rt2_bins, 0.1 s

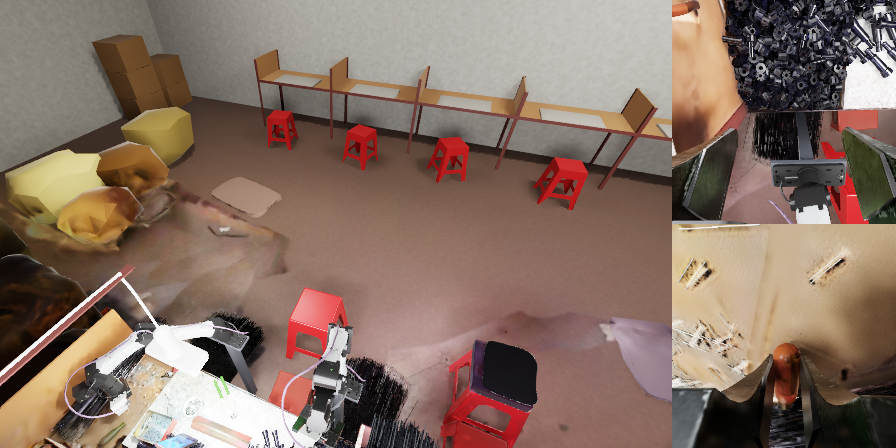R 400 -569 -8, 2 18 -98, 93 -37 -5, 20. L 278 351 310, 51 1 -86, -3 -100 -3, 87. Camera 534 513 1500, -69 -28 -67, -38 93 0

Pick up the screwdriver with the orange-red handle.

0 125 126 128 128 128 122 255 128 128 128 128 128 128 0
